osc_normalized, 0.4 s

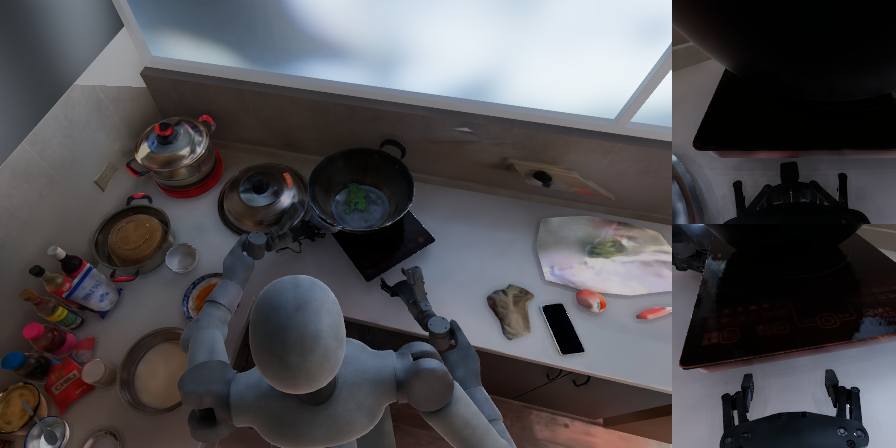R 368 -264 28, 88 29 -37, 31 -95 0, 70. L 600 -44 18, 41 -84 -34, -88 -47 8, 0. Camera -155 -46 1235, 53 -4 -85, -11 -99 -3

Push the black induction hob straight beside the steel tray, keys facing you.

[0.000, 0.000, 0.000, 0.000, 0.000, 0.000, -1.00, 0.008, -0.019, 0.009, 0.000, 0.000, 0.000, 1.00]
